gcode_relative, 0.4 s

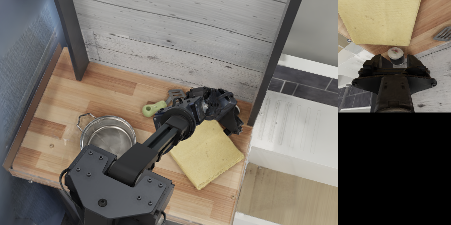R 381 -100 38, 42 -29 -86, 59 81 2, 51. Camera -4 -108 851, 40 12 -91, 28 -96 0

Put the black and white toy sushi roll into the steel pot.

G91 G1 X3.0 Y-2.1 Z-7.8 A0.1 B0.2 C-0.1 S8.8
